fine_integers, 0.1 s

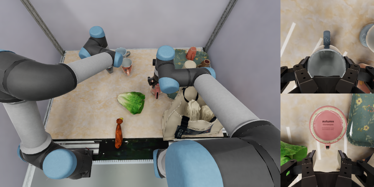R 404 -155 154, -1 0 -100, -6 -100 0, 44. L 630 178 78, 1 -1 -100, 50 -87 1, 67. Camera -7 -45 909, 44 0 -90, -2 -100 -1
40430,-15533,15439,-31377,996,131,4395,63024,17782,7787,30286,8092,74,6655

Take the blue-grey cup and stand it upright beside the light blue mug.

40146,-15806,15239,-31391,957,74,4389,63006,17978,7367,30297,8130,42,2665
